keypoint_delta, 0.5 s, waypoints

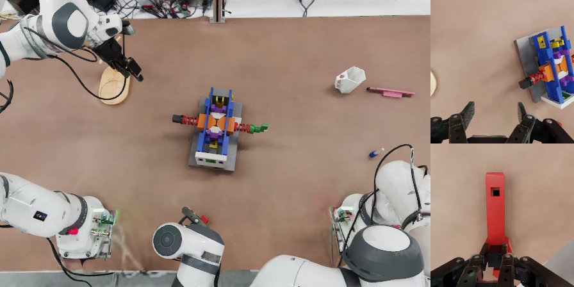R -119 989 -15, -2 100 -2, 73 0 -68, 21. L -290 768 528, 33 94 -12, 82 -35 -46, 67. Camera 1039, 0 94 34, 100 0 0

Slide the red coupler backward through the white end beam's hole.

R504498501516501488486501516 L500500500496501502503498497
